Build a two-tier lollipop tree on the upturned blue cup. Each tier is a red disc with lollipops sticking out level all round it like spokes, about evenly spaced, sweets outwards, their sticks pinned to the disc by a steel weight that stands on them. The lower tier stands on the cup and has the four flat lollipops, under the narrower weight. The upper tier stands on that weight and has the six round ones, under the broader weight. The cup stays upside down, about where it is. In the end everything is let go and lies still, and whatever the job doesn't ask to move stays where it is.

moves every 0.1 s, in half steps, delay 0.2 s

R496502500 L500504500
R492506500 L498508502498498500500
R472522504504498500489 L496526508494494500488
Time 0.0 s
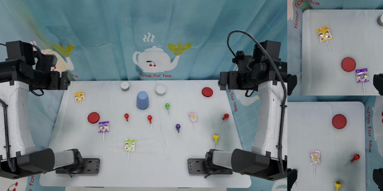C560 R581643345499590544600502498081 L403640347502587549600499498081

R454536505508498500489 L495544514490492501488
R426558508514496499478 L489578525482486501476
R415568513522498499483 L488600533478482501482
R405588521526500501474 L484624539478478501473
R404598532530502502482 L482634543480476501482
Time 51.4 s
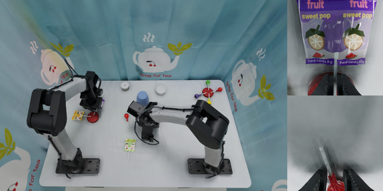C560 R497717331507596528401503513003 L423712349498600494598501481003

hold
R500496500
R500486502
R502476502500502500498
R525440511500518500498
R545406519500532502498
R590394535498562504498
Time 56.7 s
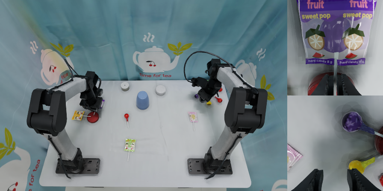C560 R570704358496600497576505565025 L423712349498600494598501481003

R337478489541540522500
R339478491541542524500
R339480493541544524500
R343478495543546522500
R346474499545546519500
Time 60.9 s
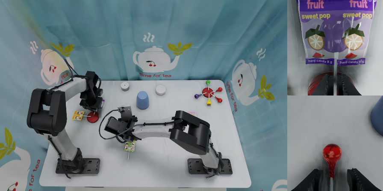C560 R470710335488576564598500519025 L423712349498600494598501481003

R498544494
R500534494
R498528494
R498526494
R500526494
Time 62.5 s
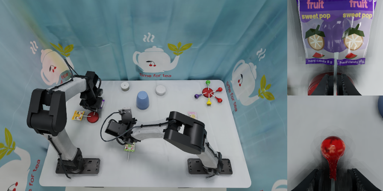C560 R469716335489576564599500517010 L423712349498600494598501481009

L500498500
R504490500 L500488500
R508478500 L500478500
R538444500498494498498 L502460500500502500500
R566410500496490498498 L502442500
R618408503494482500498 L511448487502520500500
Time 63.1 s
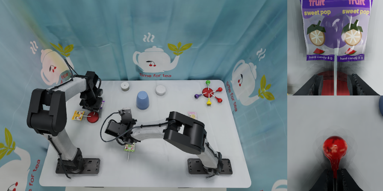C560 R469716335489576564598500518003 L423712348498600493598501481025

R645414516494476504498 L522464473500538500500
R662446527494472502498 L537484446498568502500
R654468531494466502498 L552496427496592502500
R636476538494460504498 L555502413496610502500
R629476543496456506498 L555498419498618502500
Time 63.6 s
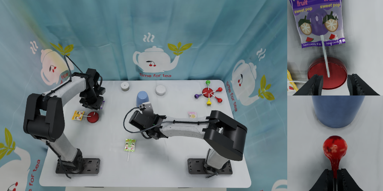C560 R503706336488582556597496526003 L428705343497600495590500457025

R617474555498452508498 L556498423500624502500
R614474560500448508498 L558500427502626502500
R606476568500444506498 L558502427502626502500
R604478572502440504498 L558502427502624502500
R597476583502438504498 L558502427502624500500
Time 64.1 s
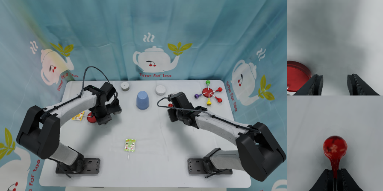C560 R537706348482586547593499537003 L441704326494600498535500406025

R592472599504436504498 L558502427500624500500
R589468613506438504498 L558502427500624500500
R591472615506440502498 L560504426500624502500
R585484613504444502498 L558504425502622502500
R580498610502448502498 L558504425502622500500
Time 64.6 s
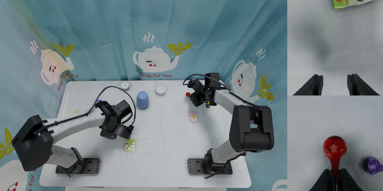C560 R560707367474589537583501555003 L452704312495600502464500407025

R553514579502458504498 L558502427502620500500
R531522552502466504498 L558502429500620500500
R507520514500476506498 L553506437500608500500
R498514502502482508498 L551510447500596500500
R496500500506488508498 L540516466502568500500
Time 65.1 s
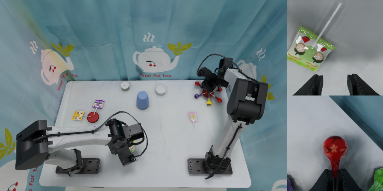C560 R577712387469590530570500571003 L464705297498600506409501459025

R494494500506492508498 L531520480502546498500
R494494500506494508498 L520514493502524498500
R494494500504496508498 L512510497500514500500
R494494498505498510498 L504510496500508502500
R494494498505498510498 L502508496500506502500
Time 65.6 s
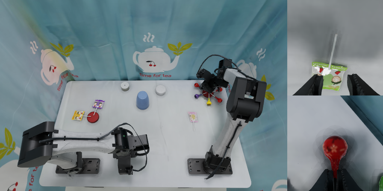C560 R577715387468591528566500575003 L470706291501600507400502493025

R494494498505498510498 L500508496
R494494498502498508498 L500508496500506502500
R494494498502498506498 L498508496
R496494500 L496506498
R496494500 L496504498
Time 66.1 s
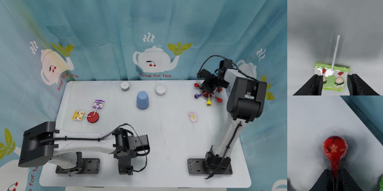C560 R577715387466589529566501575003 L471707291502600507400502496025

R500494500 L496502498
R500496500 L496502498
hold
hold
hold
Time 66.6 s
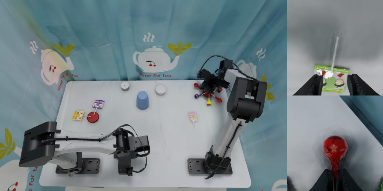C560 R576714386464589529565502576003 L470708291501600507400501497025

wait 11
L502516502
L504532502
L506544502500498500500
L510544503
L516530503
L518520503500498494500
L516508503502498494500
L514504503
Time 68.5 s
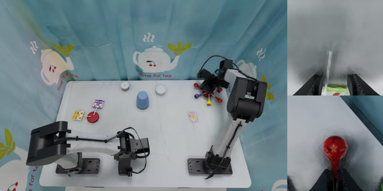C560 R576714386464589529565502576003 L469715291498600506400498497025

L514504503
L514506503
L514504503
L514504503
L514504503
L512504503
R500500500500500500524 L514502503500498494475
R502500500500500500524 L514498503500498494475
R502498500500500500517 L506498502500498498491
L504500502
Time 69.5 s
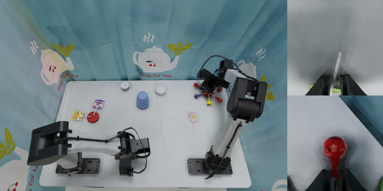C560 R576714386464589529565501576025 L470715291500600507400500497003

R500494500 L504488502
R500490500 L502476502500496498500
R500472502 L489458511498476498498
R500458502 L477442519498458498498
R496438502500502500500 L458446532496426496498
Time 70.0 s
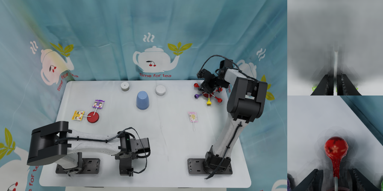C560 R576713386464589528565502576025 L470715291499600506400499495003

R492422504502506498500 L442458543494400494498
R472426496502514498510 L425476546492382494498
R457440484498522498510 L414488541490374497498
R426468474494530498518 L412494537488370495498
R412494465490540499513 L418492537490368493498
